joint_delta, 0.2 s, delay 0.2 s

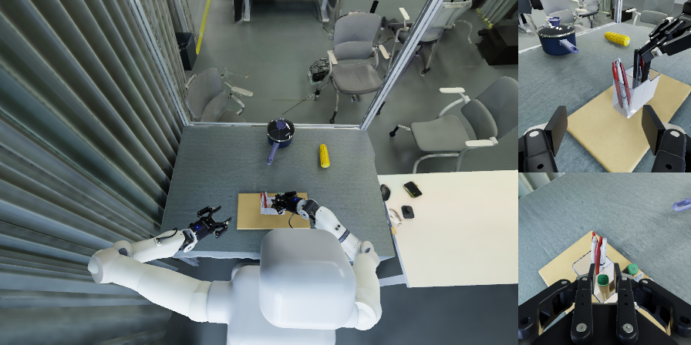R joints -32 -20 50 -93 43 -1 46, 438 -3 165, 44 64 -63, 75 -65 -12, 27. L joints -67 73 -121 -117 -23 8 25, 344 224 222, 66 -67 -34, -71 -71 1, 70. Camera 2 47 1259, 47 3 -88, 3 -100 -2

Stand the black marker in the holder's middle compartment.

R494457469406464532563505 L500500500500500500500501
